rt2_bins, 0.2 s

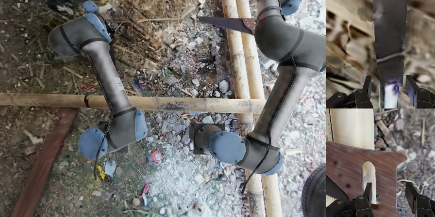R 786 -680 210, 2 -8 -100, 15 -99 8, 47. L 779 450 25, 3 0 -100, -16 99 0, 50. Camera 97 -22 1128, 8 2 -100, 2 -100 -2

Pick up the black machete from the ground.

0 128 128 128 128 128 128 118 128 128 126 128 128 128 110
